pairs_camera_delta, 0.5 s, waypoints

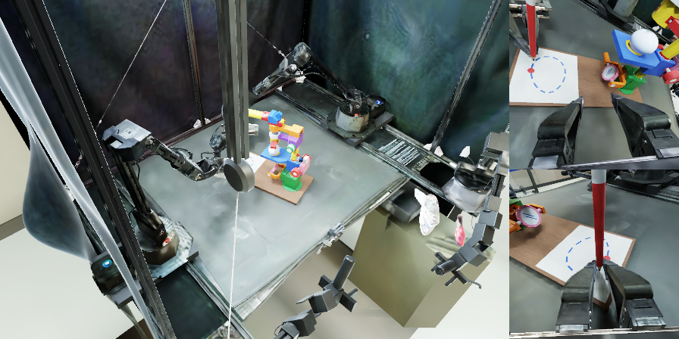R -61 -77 1464, -2 87 -50, -100 -1 3, 7. L -40 -5 1301, 65 -9 75, 76 5 -65, 38. Camera 1017, 0 -71 -71

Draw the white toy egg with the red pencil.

R: position x=-14 y=+18 z=-18 rotation rx=+0.1 ry=-0.6 rz=-0.4 grip=-7 | L: position x=+0 y=+0 z=+0 rotation rx=-0.1 ry=+0.0 rz=+0.0 grip=-1
